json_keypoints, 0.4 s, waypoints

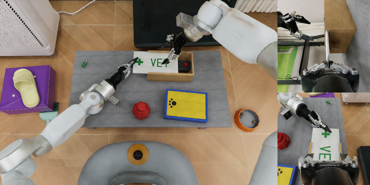R 616 -109 417, 0 49 -87, 100 0 0, 80. L 633 3 357, 74 -68 0, 0 0 -100, 4. Camera 155 -4 1198, 34 0 -94, -1 -100 0
{"right": {"points": [615.5, -168.6, 521.2, 565.9, -109.1, 416.7, 666.3, -109.5, 417.0]}, "left": {"points": [544.3, 83.8, 357.2, 632.7, 2.7, 344.7, 632.8, 2.6, 368.7]}}

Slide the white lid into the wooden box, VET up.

{"right": {"points": [615.4, -168.4, 521.3, 565.9, -108.9, 416.7, 666.3, -109.4, 417.1]}, "left": {"points": [544.4, 80.0, 357.7, 632.3, -1.4, 339.3, 632.5, -1.6, 374.8]}}
